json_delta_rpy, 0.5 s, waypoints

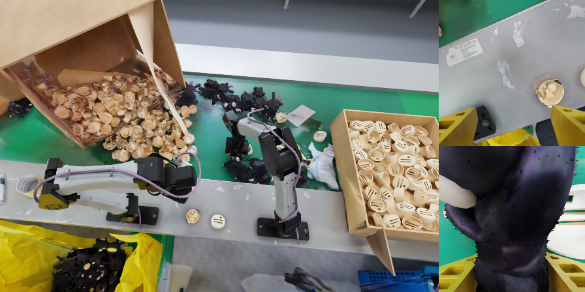R 322 -98 -2, -2 -1 -100, -1 -100 1, 46. L 74 118 152, 19 -7 -98, -34 -94 0, 64. Camera -164 -44 939, 48 3 -88, 9 -100 2

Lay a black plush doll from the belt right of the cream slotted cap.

{"right": {"position": {"x": 5.5, "y": -1.1, "z": 91.9}, "rotation": {"roll": -0.1, "pitch": -0.2, "yaw": 0.2}, "grip": 0.00}, "left": {"position": {"x": 0.0, "y": 0.0, "z": -0.2}, "rotation": {"roll": 0.0, "pitch": 0.0, "yaw": -0.1}, "grip": 0.69}}
